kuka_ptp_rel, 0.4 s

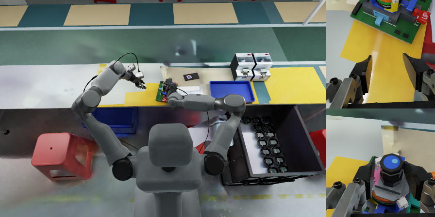R joints -144 -59 99 102 120 2 57, 666 -21 144, 83 11 -54, 14 -99 0, 40. L joints 120 59 -65 -67 -84 14 55, 632 152 156, 16 -48 -86, -95 -30 -1, 41. Camera -160 26 1257, 47 -1 -88, -2 -100 0

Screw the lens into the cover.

R: PTP_REL {A1 1.96, A2 8.65, A3 -3.32, A4 -0.92, A5 -8.86, A6 -7.85, A7 -23.73}
R: GRIP(40.8)
L: GRIP(40.8)
